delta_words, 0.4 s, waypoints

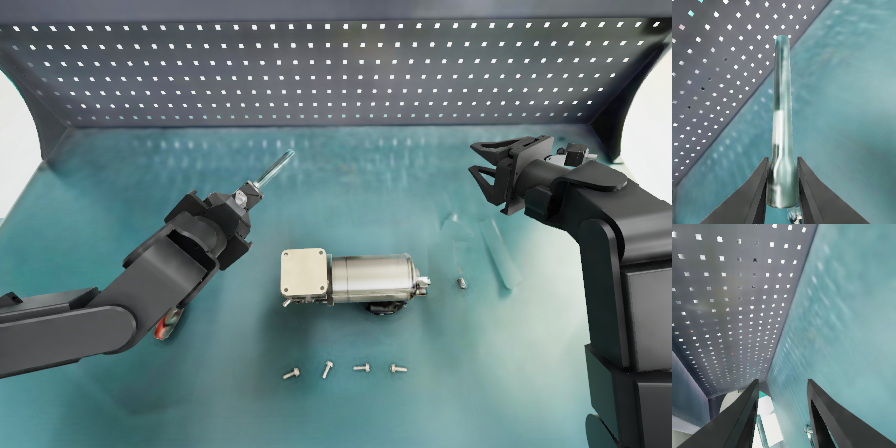R 227 361 334, -44 41 80, 20 91 -36, 38. L -155 386 261, 16 49 85, 66 59 -47, 22. Base. Camera 578, 0 86 51, 100 0 0

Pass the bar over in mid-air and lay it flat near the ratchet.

R right 1 down 3 tipaway 0 open 2 L left 81 down 40 near 44 tipnear 8 ccw 8 tipright 10 close 22 B500500500
